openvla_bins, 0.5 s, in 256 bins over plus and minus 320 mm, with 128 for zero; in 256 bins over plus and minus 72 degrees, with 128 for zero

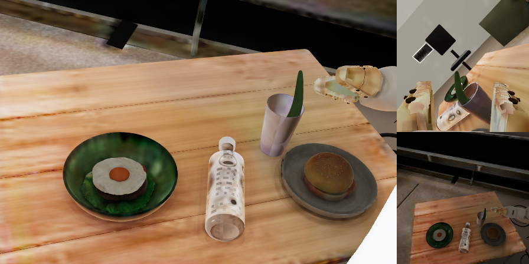R 244 -99 970, -98 -15 -11, -12 6 99, 96. Camera 704, 13 -73 -67

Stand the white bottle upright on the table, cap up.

113 105 81 176 126 77 146
